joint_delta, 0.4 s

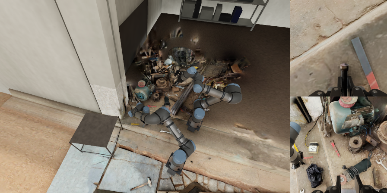R joints -72 -54 -111 -77 82 17, 377 -337 723, 48 1 -88, -2 -100 -2, 26. L joints -107 -155 -59 -242 -90 -271, 522 -19 174, -9 2 -100, 95 -28 -9, 12. Camera 35 817 1882, 34 -55 -76, -85 -53 0

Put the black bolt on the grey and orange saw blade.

R500500500500500500501 L500492504504500500517
